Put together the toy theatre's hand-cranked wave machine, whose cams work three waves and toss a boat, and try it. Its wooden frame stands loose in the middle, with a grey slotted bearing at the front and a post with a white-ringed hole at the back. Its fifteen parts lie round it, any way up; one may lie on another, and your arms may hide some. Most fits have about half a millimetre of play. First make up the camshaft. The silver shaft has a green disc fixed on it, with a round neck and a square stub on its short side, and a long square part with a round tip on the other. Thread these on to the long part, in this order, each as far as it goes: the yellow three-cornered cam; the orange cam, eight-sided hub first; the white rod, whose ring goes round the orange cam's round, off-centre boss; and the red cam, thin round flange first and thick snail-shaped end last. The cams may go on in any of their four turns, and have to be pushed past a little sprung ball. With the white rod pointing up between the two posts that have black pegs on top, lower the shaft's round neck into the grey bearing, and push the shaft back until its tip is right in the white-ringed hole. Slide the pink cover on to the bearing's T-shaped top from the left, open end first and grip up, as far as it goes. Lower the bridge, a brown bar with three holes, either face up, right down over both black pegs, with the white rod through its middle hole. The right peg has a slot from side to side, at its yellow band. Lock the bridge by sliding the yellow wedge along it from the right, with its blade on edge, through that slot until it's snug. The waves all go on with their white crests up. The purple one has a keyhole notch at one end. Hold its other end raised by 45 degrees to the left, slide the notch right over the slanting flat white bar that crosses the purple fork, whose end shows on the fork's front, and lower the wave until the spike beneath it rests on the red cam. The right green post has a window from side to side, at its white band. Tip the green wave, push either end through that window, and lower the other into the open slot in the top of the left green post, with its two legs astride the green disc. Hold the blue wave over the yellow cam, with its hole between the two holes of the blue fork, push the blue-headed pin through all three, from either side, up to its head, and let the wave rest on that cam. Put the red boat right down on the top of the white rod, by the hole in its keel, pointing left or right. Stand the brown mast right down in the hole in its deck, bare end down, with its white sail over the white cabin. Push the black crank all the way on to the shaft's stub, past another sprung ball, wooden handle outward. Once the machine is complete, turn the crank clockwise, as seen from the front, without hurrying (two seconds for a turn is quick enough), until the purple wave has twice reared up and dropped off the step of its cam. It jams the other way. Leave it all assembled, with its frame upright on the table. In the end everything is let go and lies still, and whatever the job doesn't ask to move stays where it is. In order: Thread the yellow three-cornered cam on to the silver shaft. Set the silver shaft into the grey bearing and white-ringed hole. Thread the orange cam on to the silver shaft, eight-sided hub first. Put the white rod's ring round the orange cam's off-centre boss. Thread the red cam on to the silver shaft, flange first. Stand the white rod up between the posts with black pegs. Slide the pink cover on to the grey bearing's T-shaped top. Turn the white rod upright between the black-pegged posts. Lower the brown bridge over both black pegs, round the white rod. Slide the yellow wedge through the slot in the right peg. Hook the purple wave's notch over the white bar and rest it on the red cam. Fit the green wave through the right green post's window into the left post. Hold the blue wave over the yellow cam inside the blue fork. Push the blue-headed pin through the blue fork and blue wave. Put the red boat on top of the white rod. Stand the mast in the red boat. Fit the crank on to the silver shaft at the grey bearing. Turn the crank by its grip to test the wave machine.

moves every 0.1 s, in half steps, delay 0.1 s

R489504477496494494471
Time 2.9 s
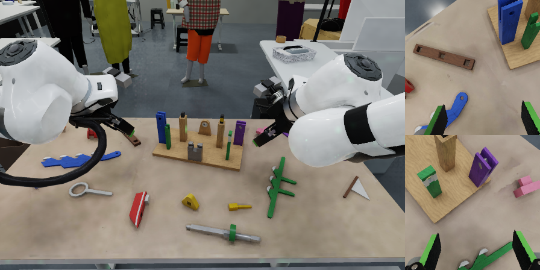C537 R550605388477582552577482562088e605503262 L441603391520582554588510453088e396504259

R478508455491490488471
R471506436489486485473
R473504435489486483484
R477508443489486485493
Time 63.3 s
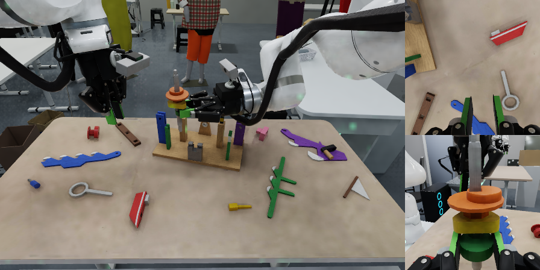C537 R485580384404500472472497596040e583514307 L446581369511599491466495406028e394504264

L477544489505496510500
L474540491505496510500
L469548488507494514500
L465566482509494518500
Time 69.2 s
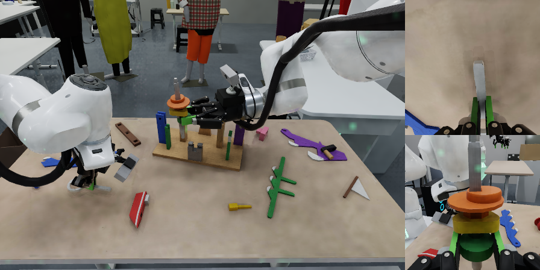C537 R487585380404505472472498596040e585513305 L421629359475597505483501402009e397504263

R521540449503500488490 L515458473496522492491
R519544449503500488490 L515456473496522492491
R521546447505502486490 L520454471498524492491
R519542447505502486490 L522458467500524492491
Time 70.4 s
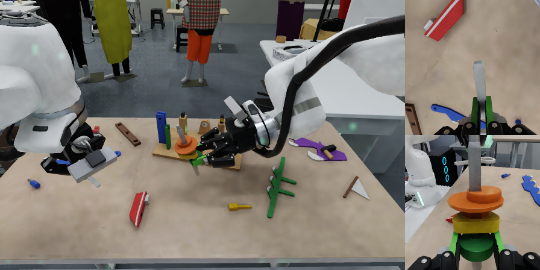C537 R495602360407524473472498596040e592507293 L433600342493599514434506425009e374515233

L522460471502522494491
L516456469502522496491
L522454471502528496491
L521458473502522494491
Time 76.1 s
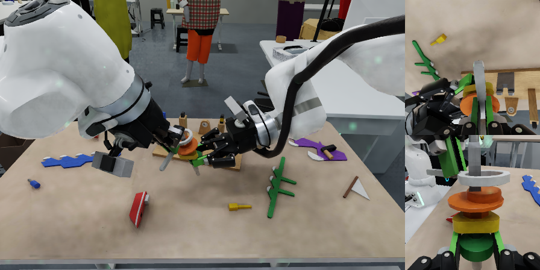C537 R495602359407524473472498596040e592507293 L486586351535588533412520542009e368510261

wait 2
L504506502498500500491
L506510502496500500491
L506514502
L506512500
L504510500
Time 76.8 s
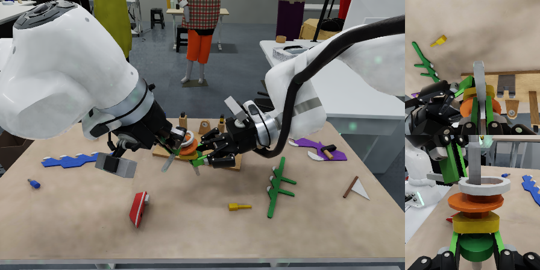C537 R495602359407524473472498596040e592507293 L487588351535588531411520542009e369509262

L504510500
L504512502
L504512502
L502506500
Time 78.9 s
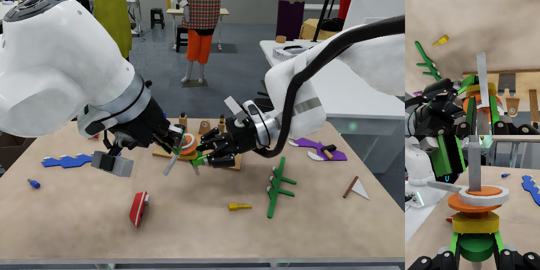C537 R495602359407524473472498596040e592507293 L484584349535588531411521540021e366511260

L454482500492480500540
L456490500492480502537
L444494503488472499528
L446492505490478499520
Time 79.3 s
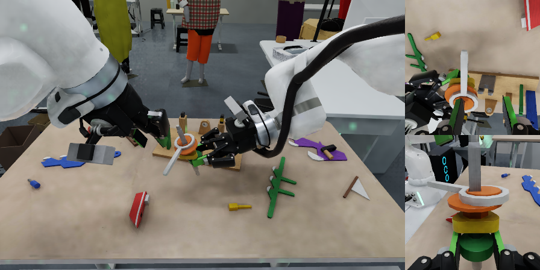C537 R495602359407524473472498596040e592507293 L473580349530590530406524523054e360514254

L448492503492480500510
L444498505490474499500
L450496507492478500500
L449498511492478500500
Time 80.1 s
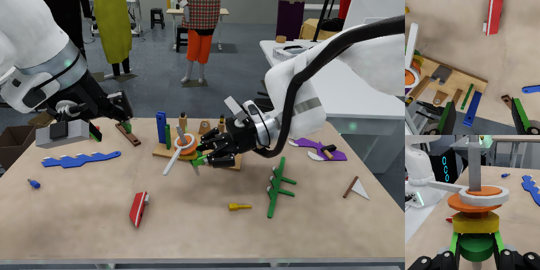C537 R495602359407524473472498596040e592507293 L451579354521594528405526484069e359517244

L460514534492478502500
L466516536494478502500
L464522540494472500500
L464520540496478502500
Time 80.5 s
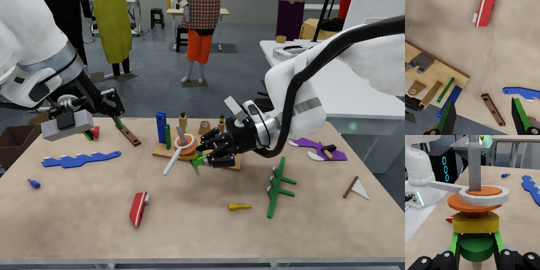C537 R495602359407524473472498596040e592507293 L443583360516595526409524467069e363515245

L470520543496478502500
L468522544494470500500
L468522542496476502500
L474522545496478502500
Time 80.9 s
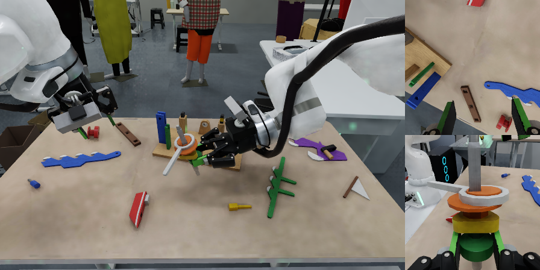C537 R495602359407524473472498596040e592507293 L434588370510597524418522448069e371511249

L474524545496472500500
L472522545496478502500
L478526545498478502500
L474526547496470500500
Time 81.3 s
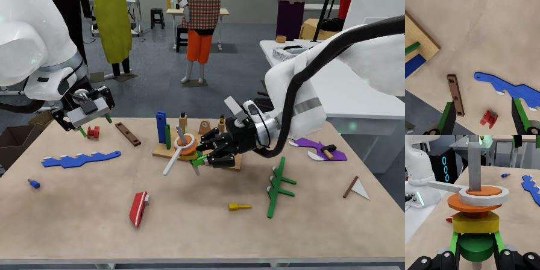C537 R495602359407524473472498596040e592507293 L430592378505597522428519433069e378507256

L474524545498476502500
L478526547498478502500
L478526547498470500500
L476524545498476502500
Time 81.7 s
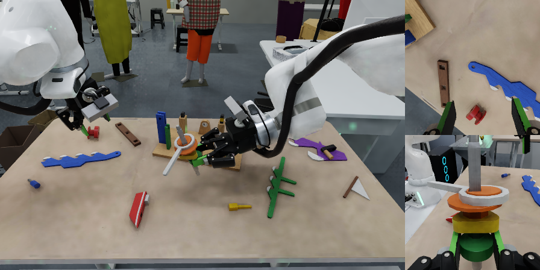C537 R495602359407524473472498596040e592507293 L423598387500598521443517419069e385505264

L480526547498478502500
L479526549498470502500
L476524545500476502500
L480528547500478502500
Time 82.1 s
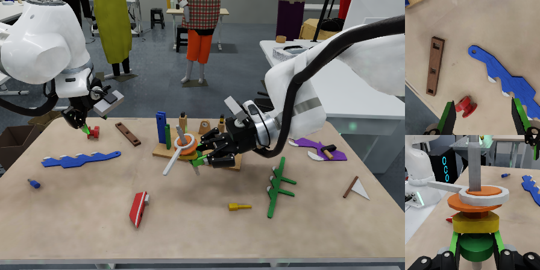C537 R495602359407524473472498596040e592507293 L419602395495598519457515411069e391504272

L478526547500470500500
L474524543500476502500
L480528547500478504500
L478528547502470502500
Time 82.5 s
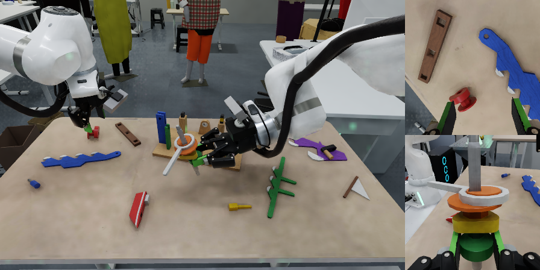C537 R495602359407524473472498596040e592507293 L415608404490598517473514405069e398505282

L476524545500476502500
L480526547500478502500
L475526549502472502500
L472524545502476504500
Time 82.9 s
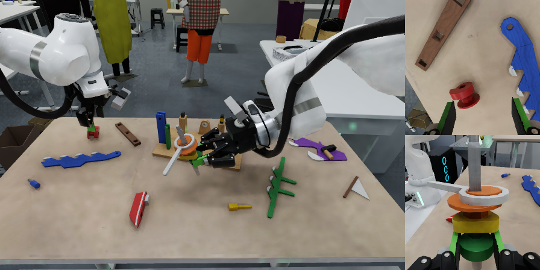C537 R495602359407524473472498596040e592507293 L410613412486598516492514401069e404507291

L482526541502480504500
L486520537502478502500
L476520539502478502500
L482518529502486502500
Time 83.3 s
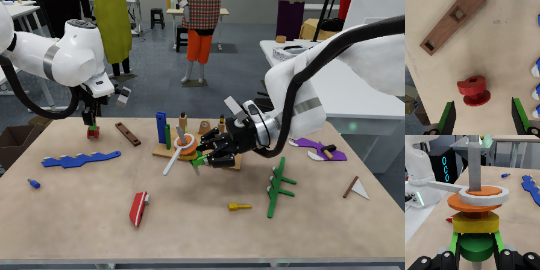C537 R495602359407524473472498596040e592507293 L405617420481597514508516402069e409511300

L491516518502492502500
L493516510502494500500
L491520512500494500500
L493518512
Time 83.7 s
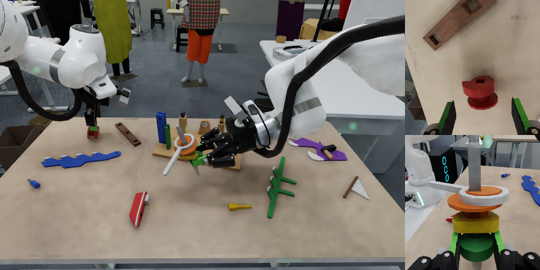C537 R495602359407524473472498596040e592507293 L403621423479597513514516402069e411514304

L493514510502496500500
L494512508
L494514508502496500500
L494514508
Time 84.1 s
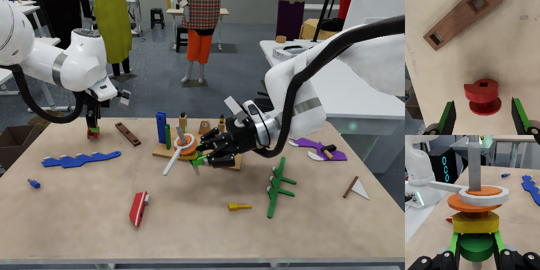C537 R495602359407524473472498596040e592507293 L402623425479597513516517403069e412515306

L498508506
L498502504
hold
hold
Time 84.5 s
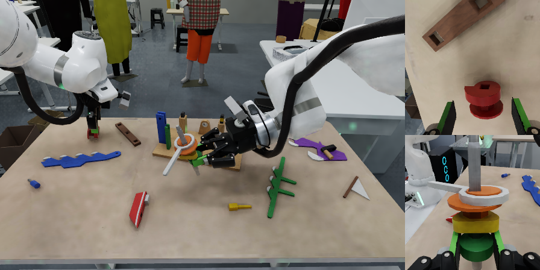C537 R495602359407524473472498596040e592507293 L402625426479597513517517403069e413516308

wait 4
L496520502
L492532506
L492534506
L496524506
L500516502
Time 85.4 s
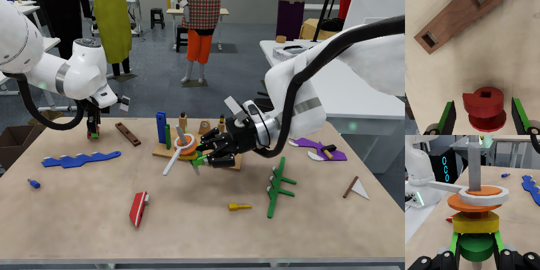C537 R495602359407524473472498596040e592507293 L400631426478597513517517403069e414518310

L498518504
L498518504
L498514504
L498510502
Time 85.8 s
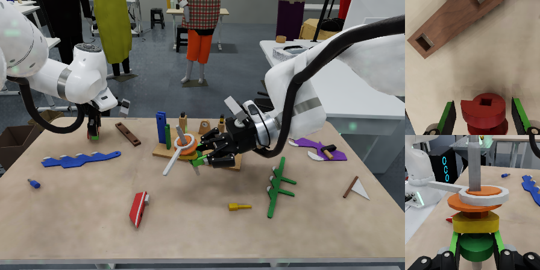C537 R495602359407524473472498596040e592507293 L400634427478597513517517403069e414519312

L498510502
L500512502
L502508502
hold
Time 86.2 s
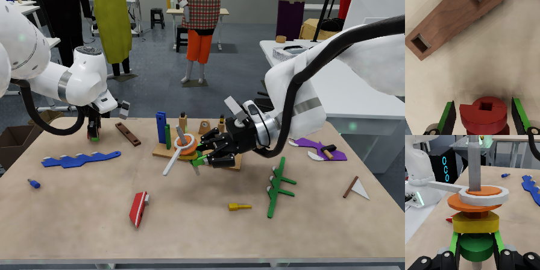C537 R495602359407524473472498596040e592507293 L399636427478597513517517403069e415519313

L502498500500502500460
L500498500500502500460
L500498500500500500460
L500498500500500500460
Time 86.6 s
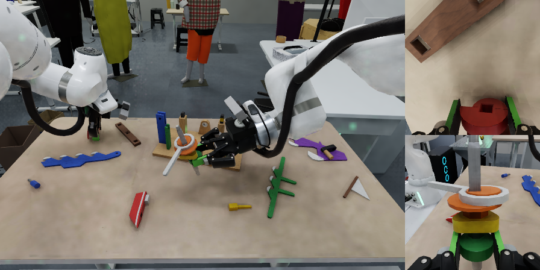C537 R495602359407524473472498596040e592507293 L399636427479597513517517403054e415520313

L502500500500500500460
L500500500500500500460
L500500500500500500460
hold
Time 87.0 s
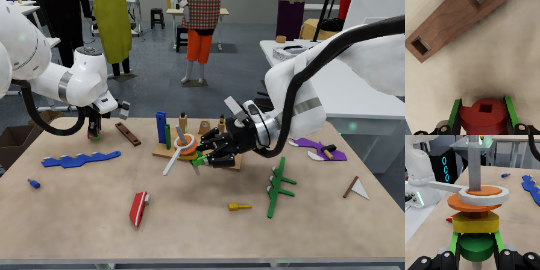C537 R495602359407524473472498596040e592507293 L400636427479597514517517403052e414519312

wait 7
L500468498
L500438498
L507412490486510495490
L511416485472520493490
L519424485467522488490
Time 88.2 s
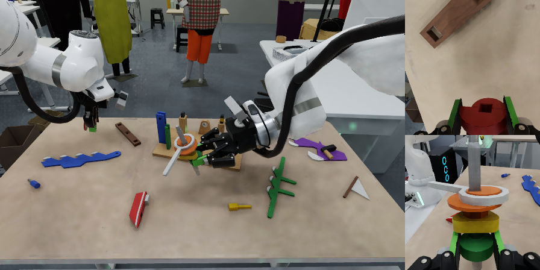C537 R495602359407524473472498596040e592507293 L400623426481598509511511401052e412516309

L523426487469522488490
L527426483471522486490
L525424483471522484490
L529428477471522482490
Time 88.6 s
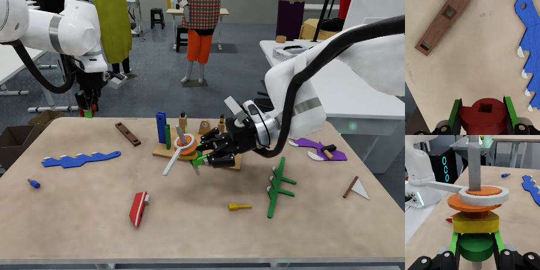C537 R495602359407524473472498596040e592507293 L404607421489599489495489401052e411518311

L533432476471522480490
L544440470471522480490
L548444464473522481490
L552450461475522479490
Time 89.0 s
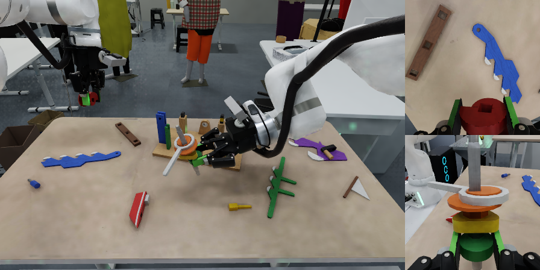C537 R495602359407524473472498596040e592507293 L412593415499595470476470407052e410521316

L554452459475522477490
L552458459475520477490
L550466463477518477490
L537478474485512483490
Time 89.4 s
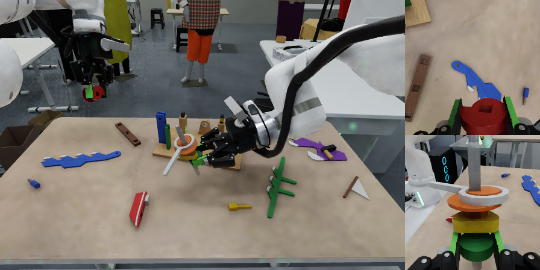C537 R495602359407524473472498596040e592507293 L422583405507588453457460419052e410525321

L537478472487512483490
L546474462483514477490
L540480470485510483490
L537484474487510481490
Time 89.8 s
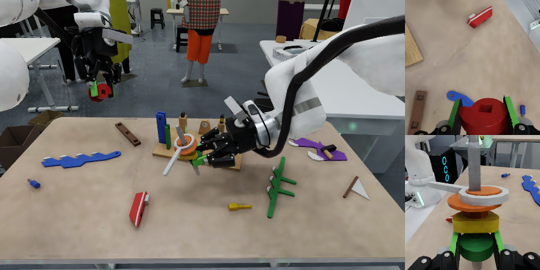C537 R495602359407524473472498596040e592507293 L430578398513580442445458428052e410528324

L548480464485514475490
L542480468487510481490
L538482470487510481490
L546482462483512475490
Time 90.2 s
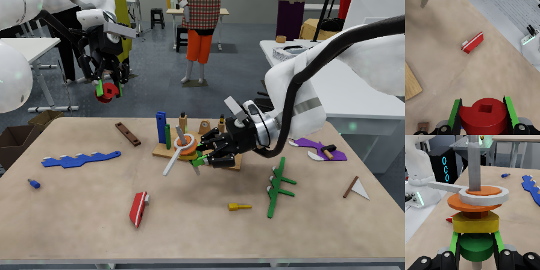C537 R495602359407524473472498596040e592507293 L438574391519572434434459437052e410529325

L542486468487508479490
L540488470489508479490
L548480460485510473490
L542484464487508479490
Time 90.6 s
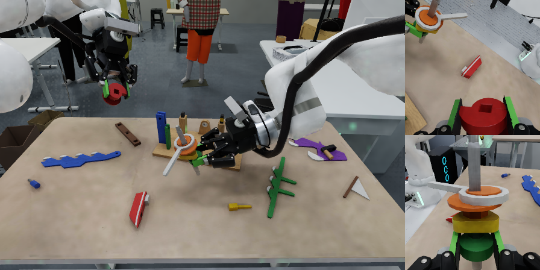C537 R495602359407524473472498596040e592507293 L448570382525560424422466448052e410529325

L540488468489506479490
L546480460487508473490
L540482464487504477490
L542488468489504477490e490490491
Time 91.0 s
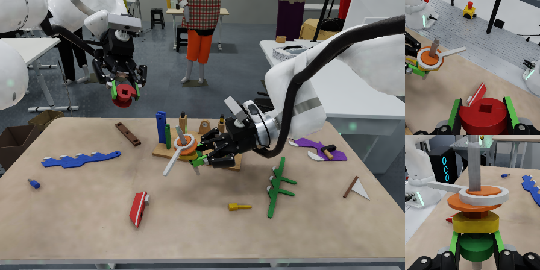C537 R495602359407524473472498596040e592507293 L456567375529549418415474455052e410527323

L548482462487506471490
L542484466489504477490
L542488466489502477490
L546482460487502471490
